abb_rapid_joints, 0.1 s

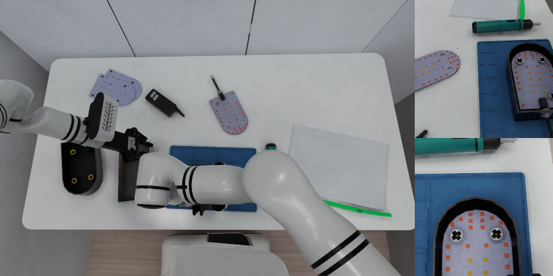R joints 106 126 -153 -50 89 78 179, 207 34 78, 0 -21 -98, -100 1 0, 20. L joints -83 -69 52 -65 134 61 -34, 331 188 149, 0 -58 -82, -100 1 0, 21. Camera 157 -2 852, 28 4 -96, 2 -100 -3
T_ROB_R: MoveAbsJ [105.9,125.7,-153.0,-50.3,88.8,78.3,178.7], vmax, fine, tool0;
T_ROB_R: g_MoveTo 19.9;
T_ROB_L: MoveAbsJ [-83.4,-69.5,52.0,-65.3,133.5,60.7,-33.6], vmax, fine, tool0;
T_ROB_L: g_MoveTo 20.5;

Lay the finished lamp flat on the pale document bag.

T_ROB_R: MoveAbsJ [104.5,126.9,-154.3,-49.3,88.0,76.9,178.2], vmax, fine, tool0;
T_ROB_R: g_MoveTo 16.0;
T_ROB_L: g_MoveTo 21.2;
